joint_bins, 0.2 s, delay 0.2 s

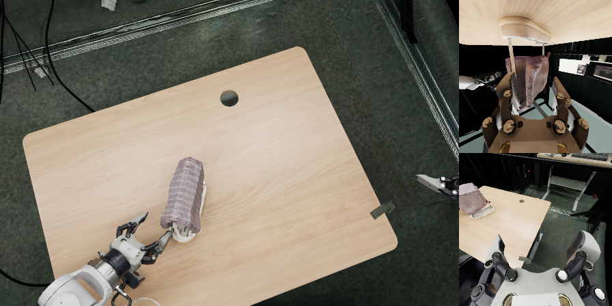R joints -106 -69 151 -119 -12 -49 76, 349 -445 257, 89 36 -28, 38 -92 1, 126. L joints 89 -60 -75 -94 -116 46 14, 442 128 101, 46 -81 -38, 87 49 0, 66. Camera 187 53 1156, 32 -12 -94, -35 -94 0

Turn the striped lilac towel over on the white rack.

128 128 128 128 128 128 128 255 116 123 134 139 128 128 129 132
